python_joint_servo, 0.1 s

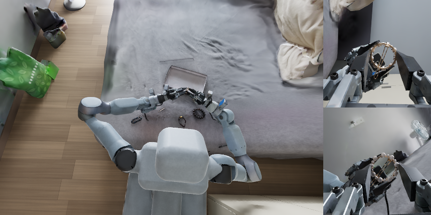R joints -62 44 20 111 73 -17 -37, 466 -76 209, 47 87 16, 82 -35 -46, 38. L joints 158 41 -88 -104 -165 13 47, 468 -62 206, 32 -92 24, 5 28 96, 36. Camera -19 60 1149, 35 2 -94, 9 -100 1
right.servo_j([-1.079, 0.772, 0.353, 1.940, 1.278, -0.298, -0.639])
right.gripper.move(0.038)
left.servo_j([2.755, 0.716, -1.541, -1.824, -2.888, 0.220, 0.822])
left.gripper.move(0.036)

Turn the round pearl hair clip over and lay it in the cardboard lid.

right.gripper.move(0.032)
left.servo_j([2.753, 0.714, -1.541, -1.827, -2.896, 0.223, 0.816])
left.gripper.move(0.060)
